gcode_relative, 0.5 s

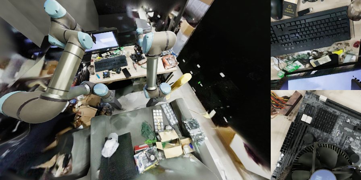R 617 -83 57, 0 -1 -100, 63 78 0, 82. L 368 376 412, 48 1 -88, -2 100 0, 87. Camera -294 -4 874, 39 -2 -92, -2 -100 1

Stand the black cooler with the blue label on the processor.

T1 G91 G1 X0.1 Y0.0 Z0.5 A0.0 B0.0 C0.0 S87.6
